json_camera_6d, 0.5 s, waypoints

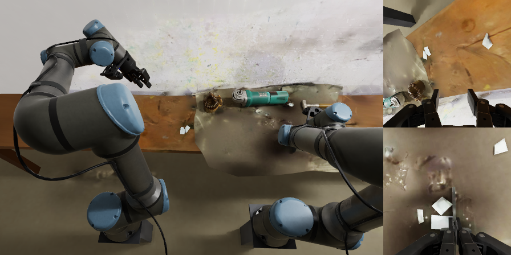R 496 58 1051, -6 35 94, 97 26 -3, 5. L -214 -193 1003, 43 53 73, -81 -12 57, 51. Camera 953, -1 -53 -85
{"right": {"position": [0.496, 0.058, 1.051], "rotation": [0.251, -0.902, 0.352, 0.966, 0.255, -0.034], "gripper": 0.005}, "left": {"position": [-0.214, -0.193, 1.003], "rotation": [-0.392, 0.839, -0.378, -0.811, -0.121, 0.572], "gripper": 0.051}}

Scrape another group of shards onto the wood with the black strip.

{"right": {"position": [0.464, 0.052, 1.055], "rotation": [0.259, -0.903, 0.343, 0.964, 0.262, -0.037], "gripper": 0.018}, "left": {"position": [-0.214, -0.193, 1.003], "rotation": [-0.392, 0.839, -0.378, -0.812, -0.122, 0.571], "gripper": 0.050}}
